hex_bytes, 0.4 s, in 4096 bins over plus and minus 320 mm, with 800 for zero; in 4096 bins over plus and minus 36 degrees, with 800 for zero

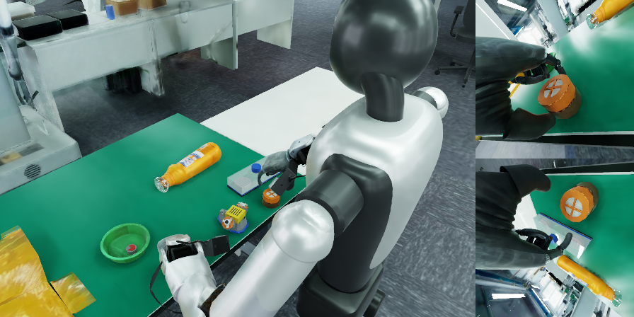R 123 807 966, -2 100 4, -94 -3 34, 82, tips 36 84 126, 40 166 138, 23 110 67, 1 114 69, -21 114 67. L -143 862 695, 0 100 -1, 60 0 -80, 58, tips 73 -104 124, 74 -149 141, 47 -101 73, 25 -111 71, 5 -114 70. Camera 886, 0 58 81, 100 0 0

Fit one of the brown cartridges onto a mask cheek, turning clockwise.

8008008008008008002978008008008008008008008008008008008008008008008037FD6F48087FF7FD71F800800800800800800800800800800800800800800800
